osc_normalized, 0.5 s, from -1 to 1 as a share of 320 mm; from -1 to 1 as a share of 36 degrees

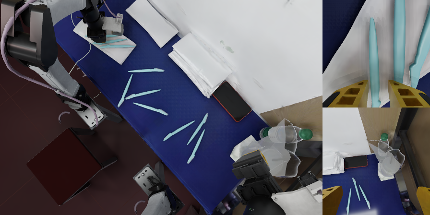R 254 -295 403, 70 -12 -70, -17 -99 0, 94. L 244 389 26, -4 -2 -100, -64 -77 4, 23. Camera 146 -80 812, 10 10 -99, 74 -67 0

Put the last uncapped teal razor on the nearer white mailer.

[0.000, 0.000, 0.000, 0.000, 0.000, 0.000, -1.00, 0.003, -0.127, 0.168, 0.000, 0.003, 0.079, 0.50]
